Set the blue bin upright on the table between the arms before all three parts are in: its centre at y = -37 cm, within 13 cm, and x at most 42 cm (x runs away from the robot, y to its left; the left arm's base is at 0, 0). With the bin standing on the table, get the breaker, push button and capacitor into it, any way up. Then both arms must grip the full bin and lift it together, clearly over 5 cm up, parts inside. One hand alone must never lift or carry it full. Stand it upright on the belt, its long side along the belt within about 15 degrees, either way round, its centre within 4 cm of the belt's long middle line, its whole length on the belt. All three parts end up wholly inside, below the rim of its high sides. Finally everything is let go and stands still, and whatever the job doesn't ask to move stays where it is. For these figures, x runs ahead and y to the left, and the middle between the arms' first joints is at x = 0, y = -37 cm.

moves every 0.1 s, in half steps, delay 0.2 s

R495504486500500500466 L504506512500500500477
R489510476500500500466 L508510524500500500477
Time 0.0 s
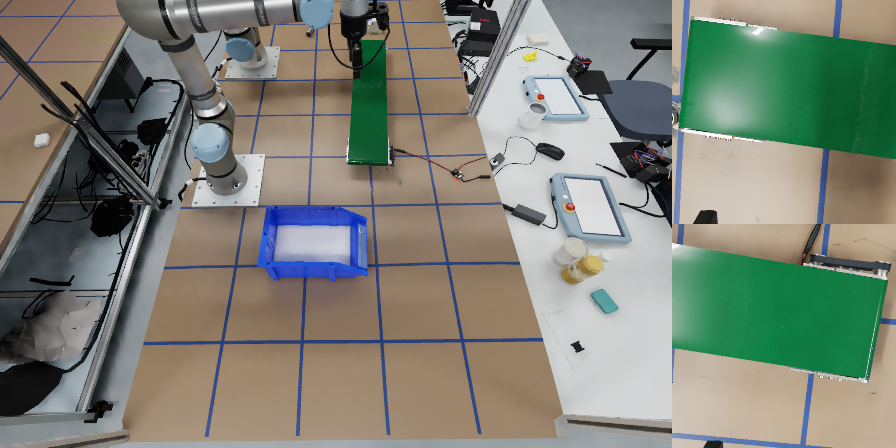C560 R509658478505600498510497401087 L516666598510599506509505400088

R475522439500502500466 L520526560498502501477
R461534407 L529542593500504503490
R444548367501504502476 L542558631498508504492
R432560339501504502492 L551572659499510506500
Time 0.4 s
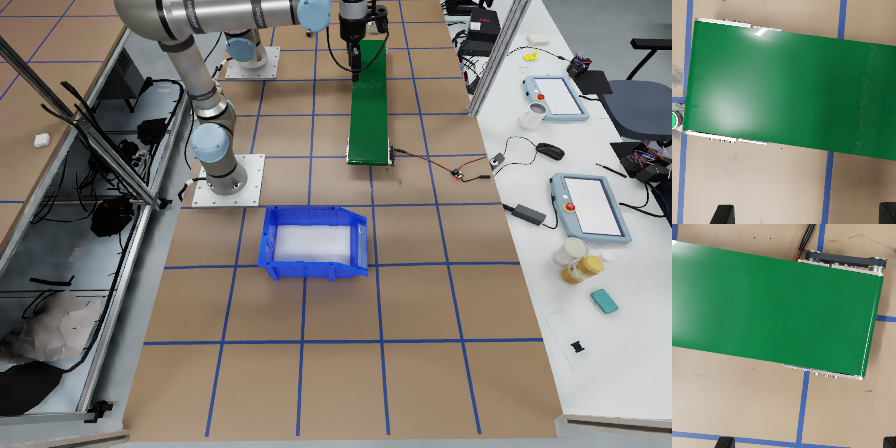C560 R507659474505600498510497401069 L517667601510599506508505400069

R423568320502506503500 L557580680498512507500
R418572309502506503500 L559586693498512507500
R416574303502506503500 L561588699498514507500
R413576300502508503500 L561590702496514508500
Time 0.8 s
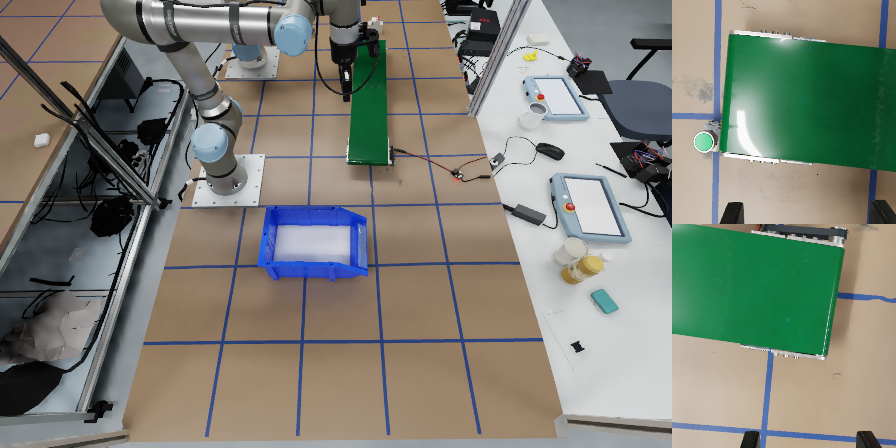C560 R500666456504600498508498400053 L523675619508600505504504400065

R413578300502508503500 L563590702496516508500
R412578301502508503500 L563590702496516508500
R412580301502508503500 L562594701496516508500
R413584303502506503500 L561596699496514505500
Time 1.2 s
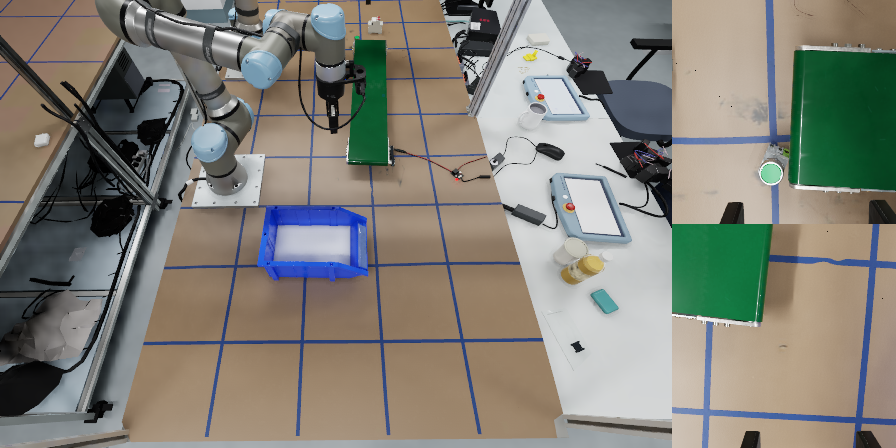C560 R490675432502600499505499400053 L530686643505600503498503400065

R417584312501506502500 L557598687496512505500
R421586324500506503500 L554598677496512505500
R431584347 L548594654498510504500
R440582365 L540590635498508504500
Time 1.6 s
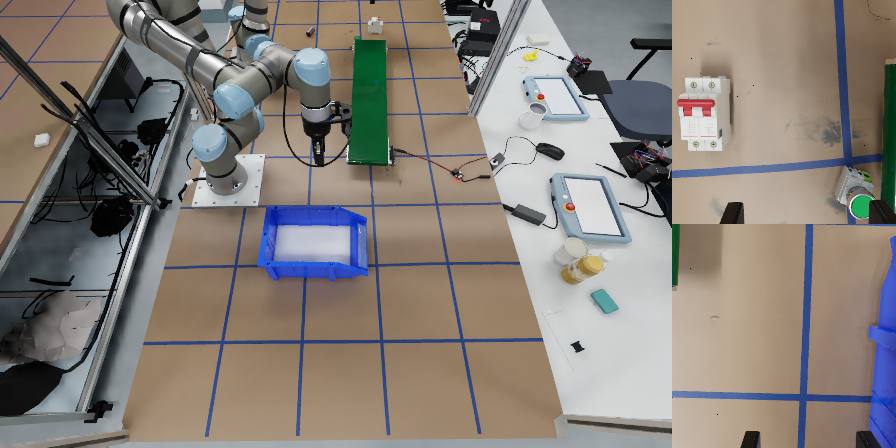C560 R480685408501600500503500400053 L538697666502600501492501400065

R451580394 L532584606
R463576417 L525578581
R475562446 L516564555
R485550466 L511550534
